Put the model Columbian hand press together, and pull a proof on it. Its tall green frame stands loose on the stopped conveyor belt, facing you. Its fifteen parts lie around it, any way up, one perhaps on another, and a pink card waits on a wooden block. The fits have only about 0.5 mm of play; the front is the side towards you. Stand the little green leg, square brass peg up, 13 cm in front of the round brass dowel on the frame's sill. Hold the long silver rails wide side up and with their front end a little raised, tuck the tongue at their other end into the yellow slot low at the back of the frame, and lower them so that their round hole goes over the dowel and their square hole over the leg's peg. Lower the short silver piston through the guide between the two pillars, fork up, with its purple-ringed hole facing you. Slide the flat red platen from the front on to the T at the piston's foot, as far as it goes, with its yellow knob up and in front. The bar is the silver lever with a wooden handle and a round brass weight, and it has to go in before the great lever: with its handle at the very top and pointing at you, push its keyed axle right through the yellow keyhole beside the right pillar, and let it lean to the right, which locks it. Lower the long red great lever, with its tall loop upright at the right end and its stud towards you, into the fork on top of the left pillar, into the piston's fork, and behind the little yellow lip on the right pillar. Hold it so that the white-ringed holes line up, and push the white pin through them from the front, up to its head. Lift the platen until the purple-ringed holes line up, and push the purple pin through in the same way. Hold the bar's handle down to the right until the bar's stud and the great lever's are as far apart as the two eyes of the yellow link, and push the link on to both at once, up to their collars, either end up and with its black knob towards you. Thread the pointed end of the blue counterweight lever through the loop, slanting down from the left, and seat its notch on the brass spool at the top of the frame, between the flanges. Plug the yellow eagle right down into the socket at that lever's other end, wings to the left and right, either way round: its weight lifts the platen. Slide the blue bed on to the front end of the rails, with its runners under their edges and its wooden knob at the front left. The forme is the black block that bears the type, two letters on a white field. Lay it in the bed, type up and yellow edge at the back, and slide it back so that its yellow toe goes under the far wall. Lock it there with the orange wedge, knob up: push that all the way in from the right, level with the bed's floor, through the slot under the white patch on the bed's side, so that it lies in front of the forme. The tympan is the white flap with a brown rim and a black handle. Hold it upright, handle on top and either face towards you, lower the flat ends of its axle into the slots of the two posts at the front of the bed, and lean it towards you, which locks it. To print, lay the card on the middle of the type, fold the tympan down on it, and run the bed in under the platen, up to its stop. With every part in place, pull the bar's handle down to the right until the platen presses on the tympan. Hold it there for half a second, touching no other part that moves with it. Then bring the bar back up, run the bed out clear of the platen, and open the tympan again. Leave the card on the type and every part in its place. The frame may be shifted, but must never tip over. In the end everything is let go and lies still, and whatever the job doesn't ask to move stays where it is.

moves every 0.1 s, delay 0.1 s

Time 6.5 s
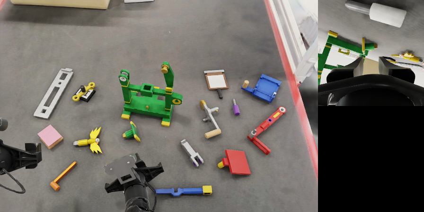C556 R481684324486554583410527467027 L418645314498575566400500496086

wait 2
R500505508500502500500
R500508515
R501512524500503500500
R503516530
R503517532500502499500
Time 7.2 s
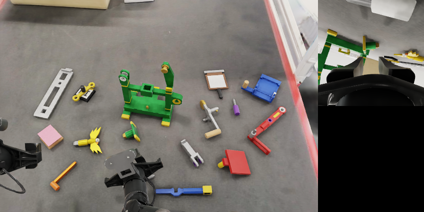C556 R480685329487553584409527469027 L418645314498575566400500496086

R503515531500502499500
R502512522
R501511518
R501510516
R501510516499501499500
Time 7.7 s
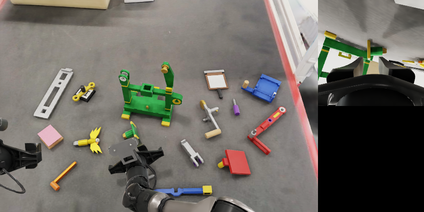C556 R481689339489553584409528470027 L418645314498575566400500496086

R501509515
R501507510
R501506508
R501506508
R500506509
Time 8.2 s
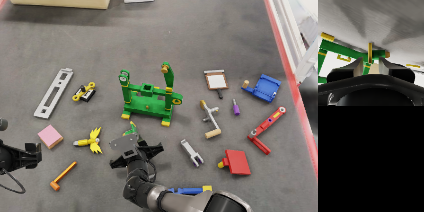C556 R481692344489554584409528470027 L418645314498575566400500496086

R500505510
R500505509
R500504506
R501502504
R501502502
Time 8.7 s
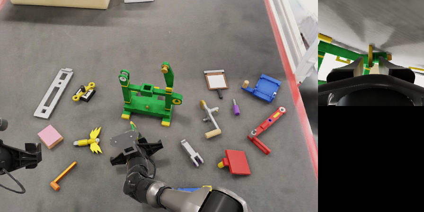C556 R481693347489554584409528470027 L418645314498575566400500496086

R501501502
hold
hold
hold
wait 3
R500500499500500500474
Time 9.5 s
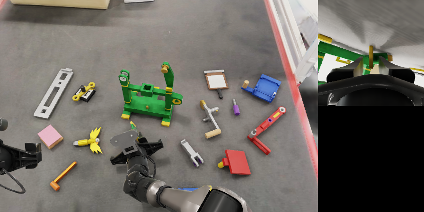C556 R481694347490554584409528471027 L418645314498575566400500496086

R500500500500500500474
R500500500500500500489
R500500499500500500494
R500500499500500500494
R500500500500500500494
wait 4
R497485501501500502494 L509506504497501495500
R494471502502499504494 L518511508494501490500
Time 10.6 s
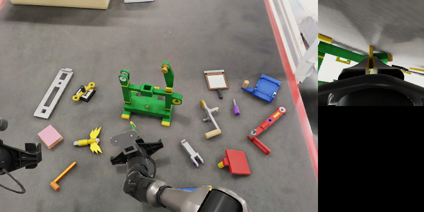C556 R481694347490554584409528470007 L418645314498575566400500496086

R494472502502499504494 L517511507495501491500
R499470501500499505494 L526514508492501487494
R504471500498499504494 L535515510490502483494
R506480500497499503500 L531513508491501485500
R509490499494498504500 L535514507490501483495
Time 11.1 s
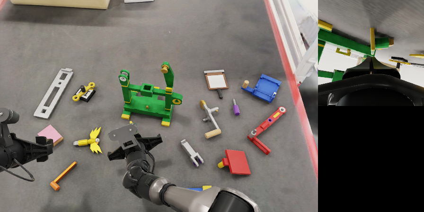C556 R480685348486553583408525469000 L426649318509579560401513497080

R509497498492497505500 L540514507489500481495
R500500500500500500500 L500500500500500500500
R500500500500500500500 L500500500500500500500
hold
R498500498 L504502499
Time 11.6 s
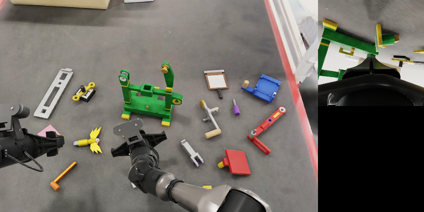C556 R483683348485556582408521468000 L431651320516581556402521497076

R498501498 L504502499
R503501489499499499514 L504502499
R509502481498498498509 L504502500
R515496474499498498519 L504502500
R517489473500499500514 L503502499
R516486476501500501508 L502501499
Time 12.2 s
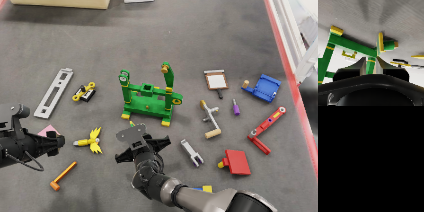C556 R486684343485558580409523466020 L431651320517581556403522497076

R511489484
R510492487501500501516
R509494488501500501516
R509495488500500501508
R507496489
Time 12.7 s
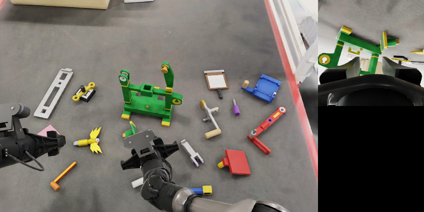C556 R491679337484557581408522467040 L432651320517581556403523497076

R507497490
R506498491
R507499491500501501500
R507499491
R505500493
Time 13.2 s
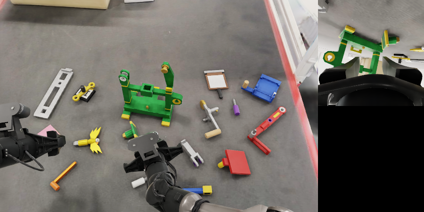C556 R494676334484556581408521467040 L432651320517581556403523497076

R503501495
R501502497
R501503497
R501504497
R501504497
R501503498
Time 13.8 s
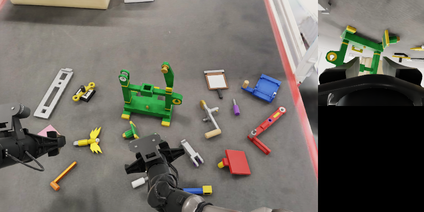C556 R494676333484556581408521467040 L432651320517581556403523497076

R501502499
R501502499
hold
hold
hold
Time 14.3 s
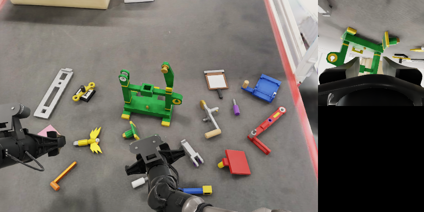C556 R494677333484556581408521467040 L432651320517581556403523497076

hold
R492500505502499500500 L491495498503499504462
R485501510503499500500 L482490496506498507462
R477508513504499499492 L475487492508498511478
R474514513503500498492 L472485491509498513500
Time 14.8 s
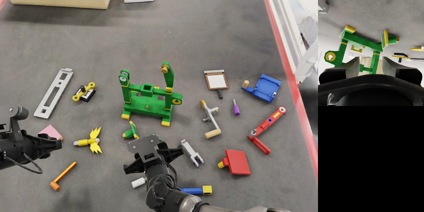C556 R492677334484555582408522467038 L429650319514581557402520497040

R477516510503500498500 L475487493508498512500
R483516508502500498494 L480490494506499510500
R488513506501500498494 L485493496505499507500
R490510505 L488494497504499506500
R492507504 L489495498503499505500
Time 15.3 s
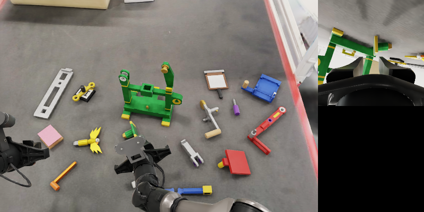C556 R485685337485554583409526467027 L422647315505578562400509497039

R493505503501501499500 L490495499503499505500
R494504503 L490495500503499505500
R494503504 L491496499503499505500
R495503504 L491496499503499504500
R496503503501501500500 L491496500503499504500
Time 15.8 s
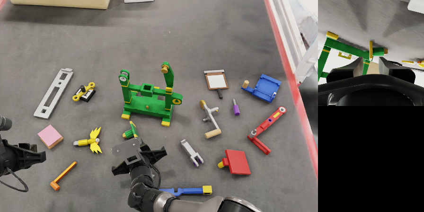C556 R483689338486555583410528467027 L420647313502577564400505497039

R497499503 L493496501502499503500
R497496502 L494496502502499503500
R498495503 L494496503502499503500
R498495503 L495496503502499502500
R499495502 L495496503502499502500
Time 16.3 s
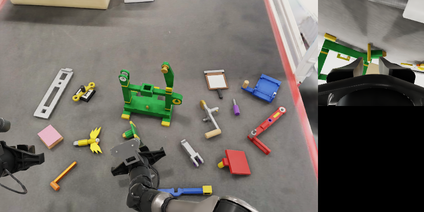C556 R482691338487555583410529467027 L419647313500577564400503497039

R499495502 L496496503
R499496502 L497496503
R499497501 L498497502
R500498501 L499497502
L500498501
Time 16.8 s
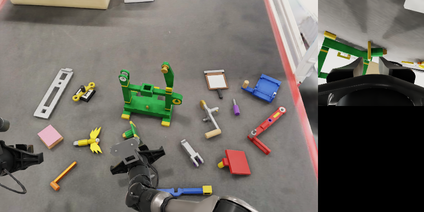C556 R482689339487554583410528467027 L419646313499576565400502496039

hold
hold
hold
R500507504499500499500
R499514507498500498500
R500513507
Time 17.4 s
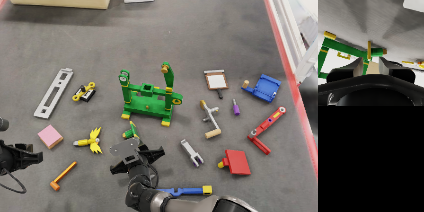C556 R482690339487554583410528468027 L418646314499576565400502496039

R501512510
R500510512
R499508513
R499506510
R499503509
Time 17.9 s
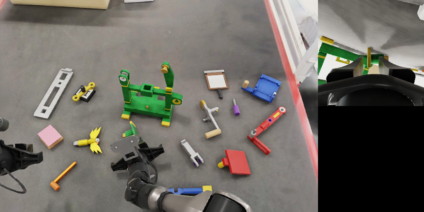C556 R482694343489555583409529469027 L418646314499576565400502496039

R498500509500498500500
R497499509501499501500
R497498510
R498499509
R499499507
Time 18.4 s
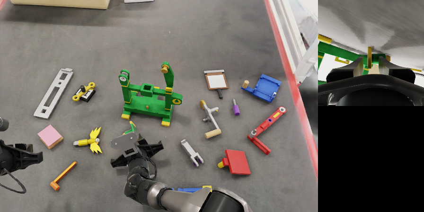C556 R481694346488554584409528469027 L418646314499576565400502496039

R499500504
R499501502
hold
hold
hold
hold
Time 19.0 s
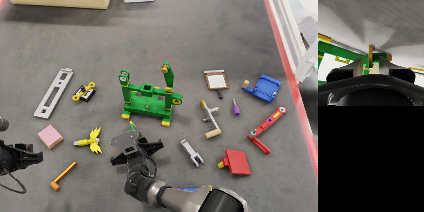C556 R481694347488554583409528469027 L418646314499576565400502496039

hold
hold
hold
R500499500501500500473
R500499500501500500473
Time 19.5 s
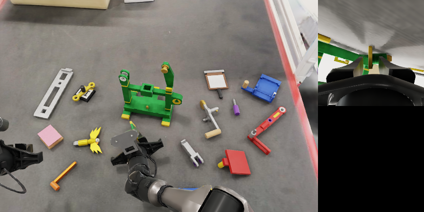C556 R481694347488554583409528468020 L418646314499576565400502496039

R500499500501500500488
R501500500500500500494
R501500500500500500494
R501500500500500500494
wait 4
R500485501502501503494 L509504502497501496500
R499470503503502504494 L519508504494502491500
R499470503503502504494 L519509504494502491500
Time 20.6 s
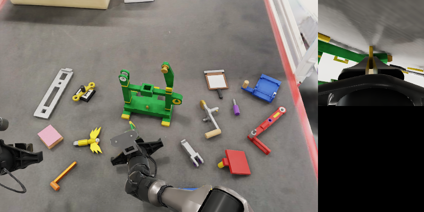C556 R481693347487554583410528468007 L419645314500576565400503496039

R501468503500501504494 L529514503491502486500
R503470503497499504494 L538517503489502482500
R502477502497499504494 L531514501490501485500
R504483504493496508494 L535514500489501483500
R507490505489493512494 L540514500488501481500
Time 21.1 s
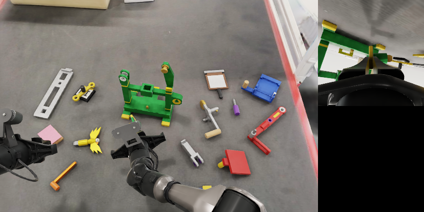C556 R482685348485555582408524468007 L429649317514580559402520496039

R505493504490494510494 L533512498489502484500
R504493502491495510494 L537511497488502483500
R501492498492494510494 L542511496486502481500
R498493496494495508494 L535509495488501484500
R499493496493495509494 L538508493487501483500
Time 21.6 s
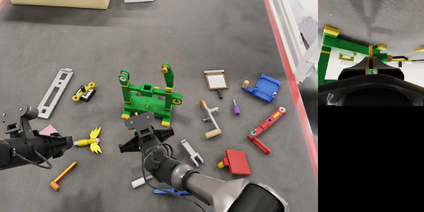C556 R487684350474562574408508461007 L442652318530582549408538492039

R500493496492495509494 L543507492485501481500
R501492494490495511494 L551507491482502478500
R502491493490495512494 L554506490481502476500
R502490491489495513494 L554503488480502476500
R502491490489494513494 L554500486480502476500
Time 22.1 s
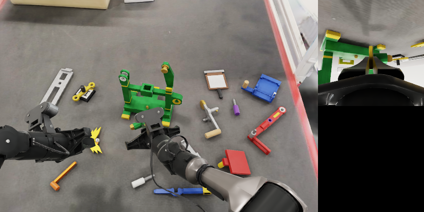C556 R490682350465566566410495457007 L457655319548580537419556482039

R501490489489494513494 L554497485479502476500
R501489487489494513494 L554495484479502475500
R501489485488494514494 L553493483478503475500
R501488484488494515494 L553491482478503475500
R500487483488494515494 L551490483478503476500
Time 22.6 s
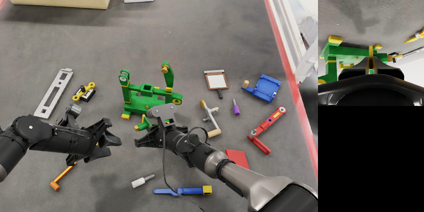C556 R495680346452568555414476455007 L476656319568571520438570464039

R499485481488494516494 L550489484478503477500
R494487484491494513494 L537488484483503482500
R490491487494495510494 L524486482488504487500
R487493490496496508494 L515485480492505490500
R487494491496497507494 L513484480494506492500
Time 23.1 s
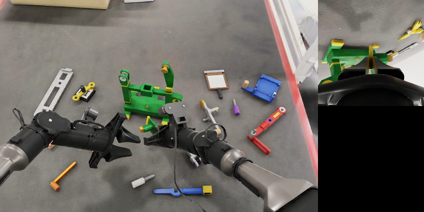C556 R498677344446568550417468454007 L485658321576564514449571451039

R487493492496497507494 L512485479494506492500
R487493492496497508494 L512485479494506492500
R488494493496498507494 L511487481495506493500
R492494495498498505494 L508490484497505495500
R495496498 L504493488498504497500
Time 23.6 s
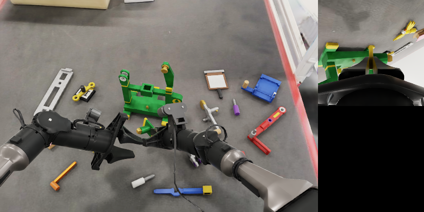C556 R496677342442567547420462454007 L487655318579561510451572450039

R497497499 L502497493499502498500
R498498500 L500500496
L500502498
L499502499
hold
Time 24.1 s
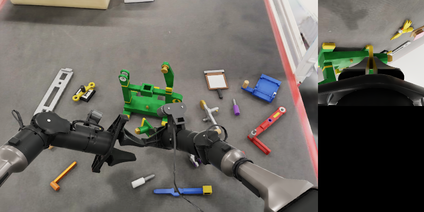C556 R495676342440566546421460454007 L488654316581559507452572450039

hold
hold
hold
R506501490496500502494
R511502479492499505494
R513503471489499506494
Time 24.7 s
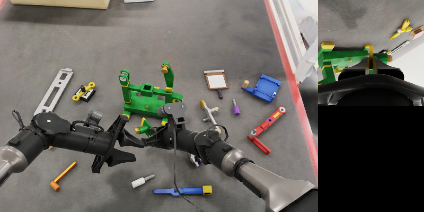C556 R495675341439565545422459454007 L488654315581559507452572450039

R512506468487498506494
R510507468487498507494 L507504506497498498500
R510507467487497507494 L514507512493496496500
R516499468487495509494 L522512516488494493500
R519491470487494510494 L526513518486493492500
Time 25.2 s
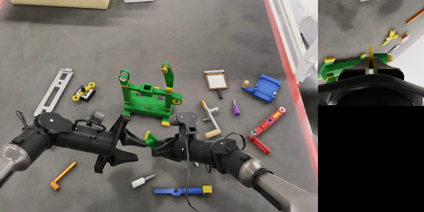C556 R500674329431564534428446457007 L490655316582557505454571447039

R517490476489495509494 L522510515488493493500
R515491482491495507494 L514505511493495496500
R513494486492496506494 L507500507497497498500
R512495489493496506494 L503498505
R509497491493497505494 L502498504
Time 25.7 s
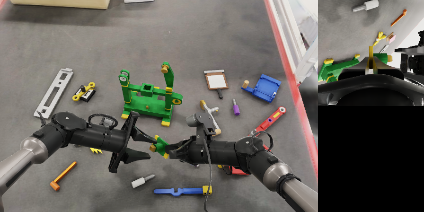C556 R507666323423558525437436456007 L497659320585552504462566435039

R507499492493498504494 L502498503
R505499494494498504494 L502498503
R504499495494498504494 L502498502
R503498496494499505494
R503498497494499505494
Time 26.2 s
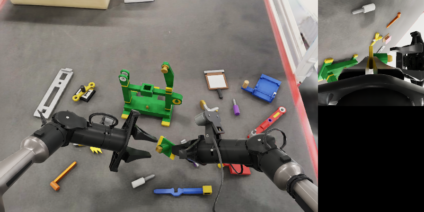C556 R511663321421557521440433455007 L497659320585552504463566435039

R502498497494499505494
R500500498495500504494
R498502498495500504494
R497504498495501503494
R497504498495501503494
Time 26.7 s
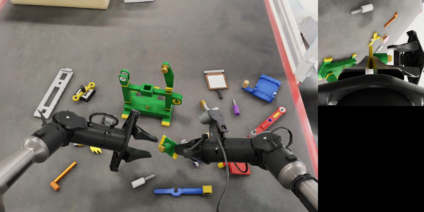C556 R512661321420556520442432455007 L497659320585552505463566435039

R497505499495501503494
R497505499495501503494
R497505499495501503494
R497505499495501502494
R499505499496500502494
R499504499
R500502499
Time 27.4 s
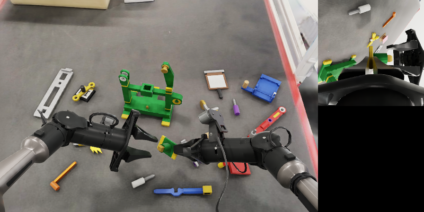C556 R511662321418555519443429458007 L497659320585552505463566435039

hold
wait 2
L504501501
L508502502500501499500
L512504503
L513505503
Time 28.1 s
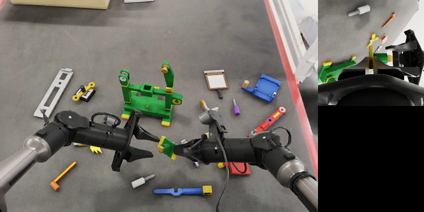C556 R511662321418554518444429458007 L499659321586552504463566435039

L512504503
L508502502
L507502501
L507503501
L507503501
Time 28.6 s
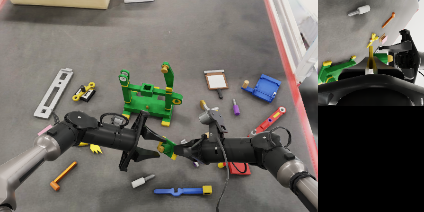C556 R511662321418554518444429458007 L503661321586552504463566434039

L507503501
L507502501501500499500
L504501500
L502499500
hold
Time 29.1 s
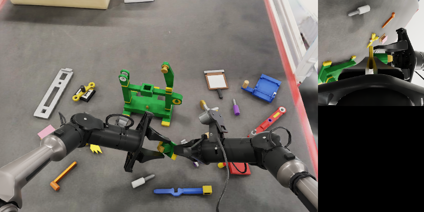C556 R511662321418554518444429458007 L506663322586551504464566434039

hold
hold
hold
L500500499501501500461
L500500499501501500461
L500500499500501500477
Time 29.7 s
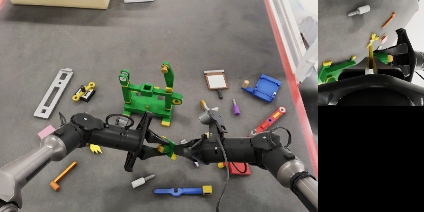C556 R511662321418554518444429458007 L506663322586551504464566434022

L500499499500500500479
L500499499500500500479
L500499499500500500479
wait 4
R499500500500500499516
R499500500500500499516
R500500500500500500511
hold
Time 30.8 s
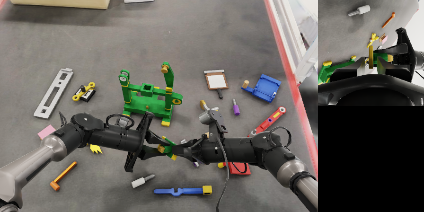C556 R511662321418554518444429459021 L506663322586551504464566434022

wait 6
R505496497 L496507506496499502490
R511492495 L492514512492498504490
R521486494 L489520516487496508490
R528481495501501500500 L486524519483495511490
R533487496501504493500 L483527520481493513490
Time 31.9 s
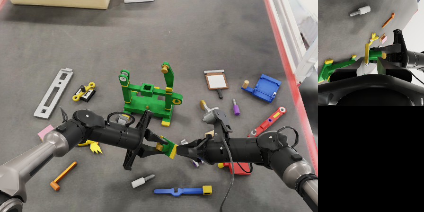C556 R515660320418554518444429458021 L504666325583556502462559428022

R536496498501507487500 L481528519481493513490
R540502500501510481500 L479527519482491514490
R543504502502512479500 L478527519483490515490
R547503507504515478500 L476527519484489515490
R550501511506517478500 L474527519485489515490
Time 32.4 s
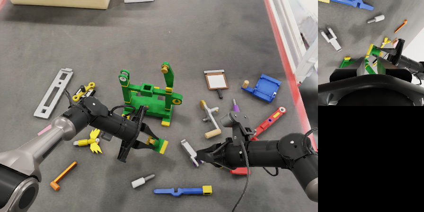C556 R529658315432569522429442461021 L497677333570571496463532413022

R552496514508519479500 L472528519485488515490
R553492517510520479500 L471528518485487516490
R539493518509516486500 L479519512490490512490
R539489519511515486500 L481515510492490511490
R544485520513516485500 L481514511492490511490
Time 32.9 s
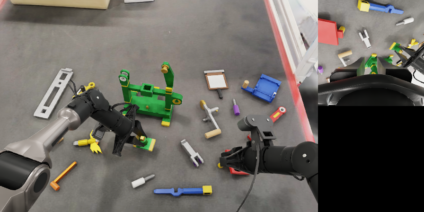C556 R545658314457583534411465472021 L488688339555583491473507404022

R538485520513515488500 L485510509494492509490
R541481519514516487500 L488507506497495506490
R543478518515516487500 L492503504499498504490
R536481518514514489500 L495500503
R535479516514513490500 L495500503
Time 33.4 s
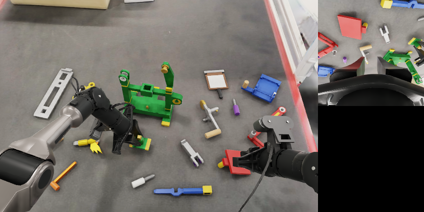C556 R558654313476586545403481484021 L485691341550586490479501402022

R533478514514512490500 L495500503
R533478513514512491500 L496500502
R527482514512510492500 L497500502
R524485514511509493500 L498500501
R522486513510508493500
